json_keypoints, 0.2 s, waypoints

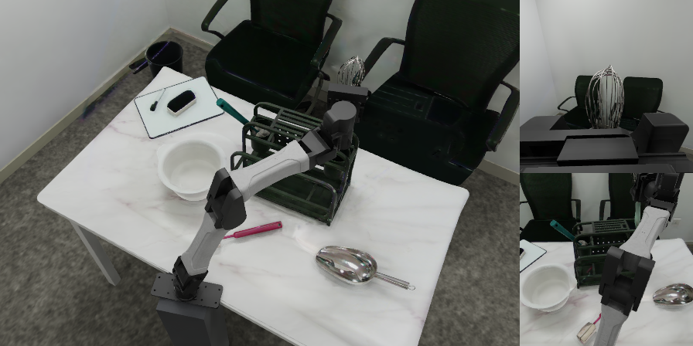R 471 -350 391, 100 0 5, 0 -100 2, 41. Camera -473 -314 1302, 58 12 -81, 21 -98 0
{"arm": {"points": [350.7, -349.9, 385.2, 470.6, -319.7, 390.3, 470.5, -380.4, 391.5]}}

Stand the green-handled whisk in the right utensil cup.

{"arm": {"points": [351.4, -352.4, 350.6, 470.7, -340.2, 362.0, 470.9, -360.1, 363.8]}}
